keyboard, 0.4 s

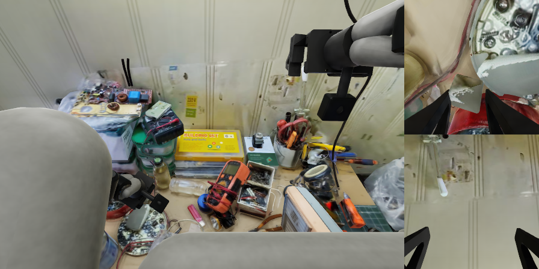R 219 191 383, 1 62 79, -100 -1 2, 89. L -201 635 322, 3 98 19, -50 18 -85, 37. Base. Camera 681, -1 72 70, 100 1 0

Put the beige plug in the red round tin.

R> x1 L> a11 r78 s32 e5 x37
